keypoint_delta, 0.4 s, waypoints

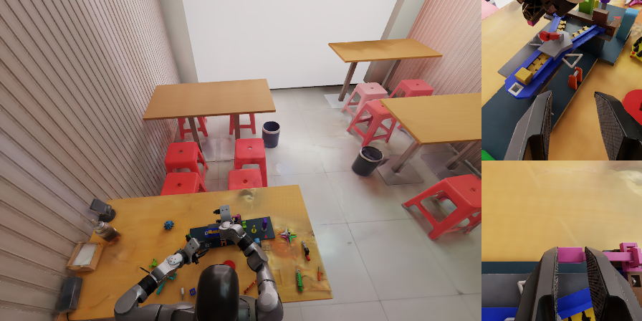R -102 988 497, -5 68 73, 99 -6 13, 19. L -190 954 340, 64 49 59, 65 6 -76, 32. Camera 1085, -2 74 67, 100 3 0

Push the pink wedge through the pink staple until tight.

R507500501511501500486503497 L500500500497499503503500497
